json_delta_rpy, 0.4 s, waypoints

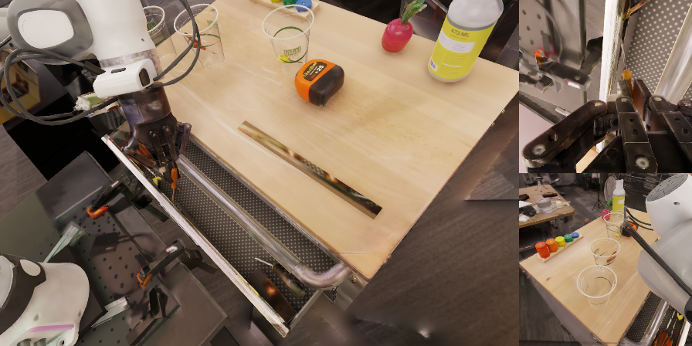R 311 1 -2, -38 -40 -84, 90 6 -44, 11. Camera 320 -372 451, 20 46 -86, 71 -68 -20

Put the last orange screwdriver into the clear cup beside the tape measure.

{"arm": {"position": {"x": -5.8, "y": 0.4, "z": -14.2}, "rotation": {"roll": -0.2, "pitch": -6.3, "yaw": 1.3}, "grip": 0.00}}
